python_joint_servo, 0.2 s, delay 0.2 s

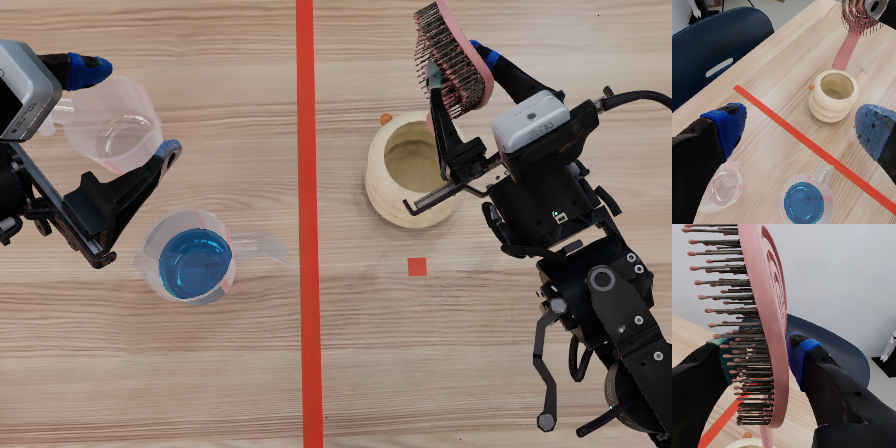R joints 7 43 -25 100 33 0 5, 390 -120 289, 90 44 2, 44 -89 13, 26. L joints -21 -45 7 110 -68 -27 55, 339 101 329, 57 -72 -41, -78 -62 0, 71. Camera 127 -26 819, 25 -1 -97, -3 -100 0
right.servo_j([0.127, 0.749, -0.434, 1.740, 0.573, 0.000, 0.094])
right.gripper.move(0.026)
left.servo_j([-0.372, -0.790, 0.117, 1.922, -1.194, -0.467, 0.968])
left.gripper.move(0.071)

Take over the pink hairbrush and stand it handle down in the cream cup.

right.servo_j([0.119, 0.722, -0.398, 1.788, 0.667, -0.044, 0.003])
right.gripper.move(0.000)
left.servo_j([-0.372, -0.818, 0.130, 1.922, -1.194, -0.459, 0.940])
